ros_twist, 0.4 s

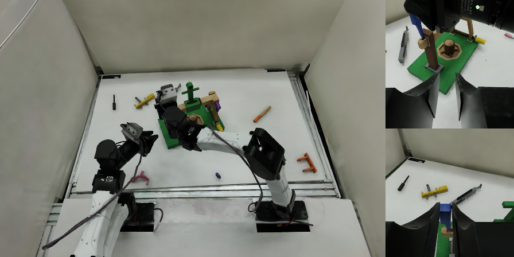R 378 160 269, 94 35 0, 35 -94 -1, 16. L 240 194 234, 78 -62 -7, -62 -78 1, 23. Camera -191 23 964, 53 2 -85, -1 -100 -3

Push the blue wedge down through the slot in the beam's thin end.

right_twist: {linear: {x: 0.002, y: -0.001, z: -0.001}, angular: {x: 0.00, y: 0.00, z: 0.00}}
right_gripper: {position: 0.000}
left_twist: {linear: {x: 0.000, y: 0.000, z: 0.000}, angular: {x: 0.00, y: 0.00, z: 0.00}}
left_gripper: {position: 0.021}
